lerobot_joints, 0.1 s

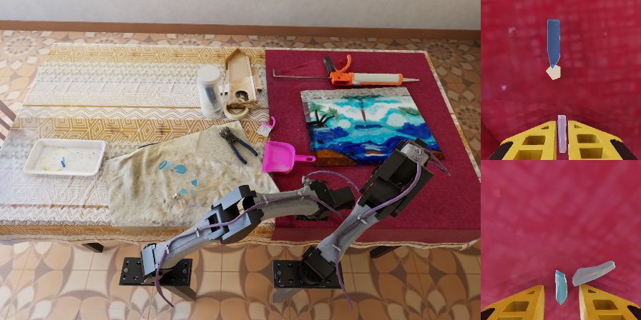R joints -44 124 87 -54 0 14, 287 -506 12, -1 0 -100, -85 -53 1, 21. L joints -72 144 122 -61 -16 -68, 201 -242 15, 30 -2 -95, -5 -100 1, 4. Camera -148 -16 955, 50 0 -87, 1 -100 1
{"right_j1.pos": -43.7, "right_j2.pos": 123.7, "right_j3.pos": 87.3, "right_j4.pos": -53.8, "right_j5.pos": 0.0, "right_j6.pos": 14.1, "right_grip.pos": 22, "left_j1.pos": -71.8, "left_j2.pos": 144.3, "left_j3.pos": 122.3, "left_j4.pos": -61.3, "left_j5.pos": -16.2, "left_j6.pos": -68.1, "left_grip.pos": 4}

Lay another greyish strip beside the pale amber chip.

{"right_j1.pos": -43.7, "right_j2.pos": 124.1, "right_j3.pos": 87.7, "right_j4.pos": -54.5, "right_j5.pos": 0.0, "right_j6.pos": 14.1, "right_grip.pos": 0, "left_j1.pos": -71.8, "left_j2.pos": 144.3, "left_j3.pos": 122.3, "left_j4.pos": -61.3, "left_j5.pos": -16.2, "left_j6.pos": -68.1, "left_grip.pos": 17}
